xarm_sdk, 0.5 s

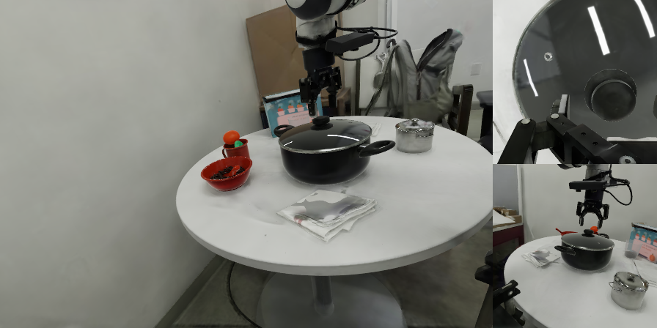R 597 -61 171, -1 -2 -100, -2 100 -2, 78. Camera 184 462 345, 79 -47 -40, -58 -79 -21
arm.set_servo_cartesian([596.7, -61.2, 171.1, -179.1, -0.9, -178.8])
arm.set_gripper_position(789)

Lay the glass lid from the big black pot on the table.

arm.set_servo_cartesian([600.8, -55.3, 150.2, -180.2, -0.1, -179.9])
arm.set_gripper_position(786)
